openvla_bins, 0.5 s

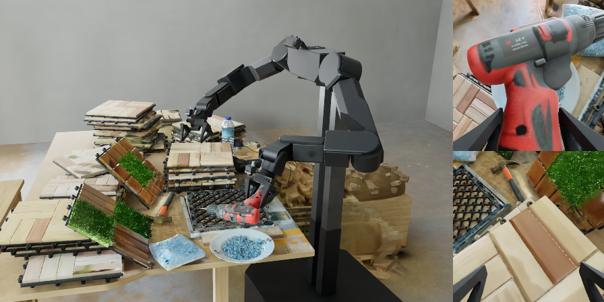R -153 -51 2128, -31 88 -36, -85 -9 52, 99. L 94 167 1559, -40 91 -8, -70 -25 66, 57. Camera 878, 0 -94 -34

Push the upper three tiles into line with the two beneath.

130 114 180 147 90 117 255 128 128 128 128 128 128 42
